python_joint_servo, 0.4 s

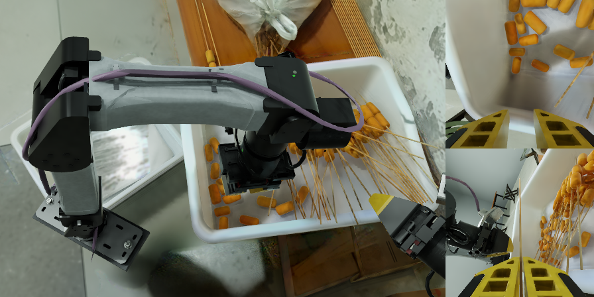R joints 12 52 15 18 -57 52, 210 -121 188, 33 93 -17, 31 -28 -91, 3. L joints -55 102 88 -87 5 -93, 151 69 154, -17 10 -98, 61 -77 -18, 22. Camera -78 -16 802, 38 21 -90, 47 -88 0
right.servo_j([0.216, 0.910, 0.269, 0.322, -0.993, 0.910])
right.gripper.move(0.003)
left.servo_j([-0.955, 1.778, 1.542, -1.517, 0.087, -1.623])
left.gripper.move(0.022)

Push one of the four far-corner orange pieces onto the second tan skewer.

right.servo_j([0.167, 0.908, 0.265, 0.327, -0.987, 0.913])
right.gripper.move(0.001)
left.servo_j([-0.959, 1.900, 1.454, -1.509, 0.122, -1.551])
